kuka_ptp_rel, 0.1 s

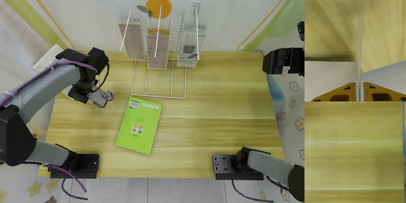R joints -12 76 98 -84 -6 -10, 271 -369 317, 48 1 -88, 0 -100 -1, 93. L joints -23 95 69 -74 -23 86, 256 294 113, 0 42 -91, -94 32 15, 2. Camera 3 0 749, 33 2 -94, 1 -100 -2

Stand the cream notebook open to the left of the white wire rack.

L: PTP_REL {A1 -0.40, A2 0.39, A3 -1.72, A4 2.71, A5 -2.03, A6 -0.06}
L: GRIP(0.0)
